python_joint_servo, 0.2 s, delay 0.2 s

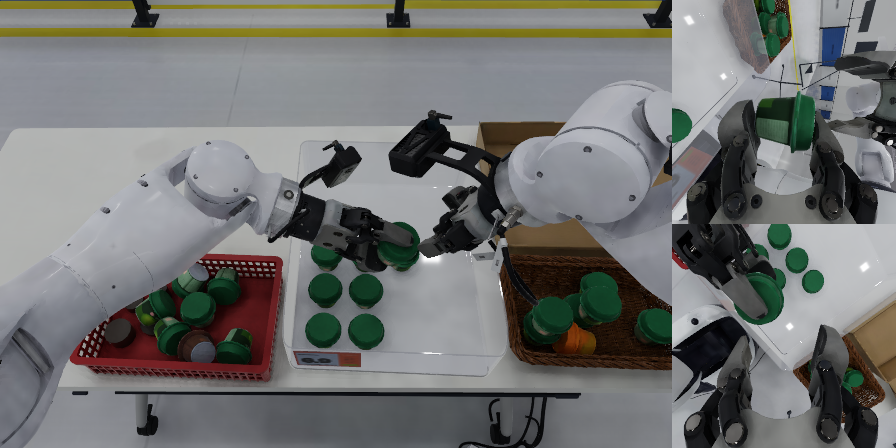R joints -17 -53 36 -98 -17 0 86, 489 -101 281, 28 37 -88, 78 -62 -2, 68. L joints 13 -69 -9 -54 -52 -7 -62, 495 -50 234, -11 -92 -37, -17 -35 92, 55. Camera 153 18 773, 57 2 -82, 1 -100 -2
right.servo_j([-0.292, -0.918, 0.626, -1.704, -0.300, 0.005, 1.492])
right.gripper.move(0.068)
left.servo_j([0.224, -1.210, -0.155, -0.948, -0.901, -0.131, -1.079])
left.gripper.move(0.055)

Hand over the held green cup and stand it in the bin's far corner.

right.servo_j([-0.194, -0.870, 0.512, -1.713, -0.221, 0.029, 1.422])
right.gripper.move(0.066)
left.servo_j([0.217, -1.270, -0.151, -0.878, -0.895, -0.139, -1.081])
left.gripper.move(0.045)
